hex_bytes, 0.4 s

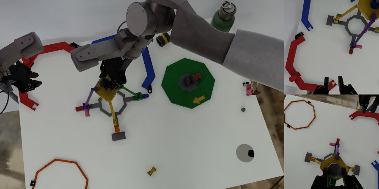R -98 742 282, -44 87 -23, -45 1 90, 31. L -304 775 300, 36 91 22, 45 4 -89, 20. Camera 960, 0 95 31, 100 0 0

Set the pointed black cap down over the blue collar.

7EA7FE828800800800FFF800800800800800800B28
